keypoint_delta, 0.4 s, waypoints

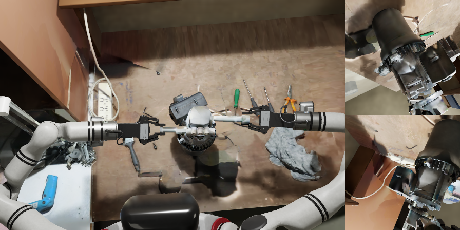R 219 825 295, -96 25 15, -3 41 -91, 27. L -50 824 260, 93 33 12, 2 -41 91, 21. Camera 1130, -2 94 35, 100 2 0

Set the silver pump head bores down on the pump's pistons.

R500507500498511476500489524 L501506500499509481500492519
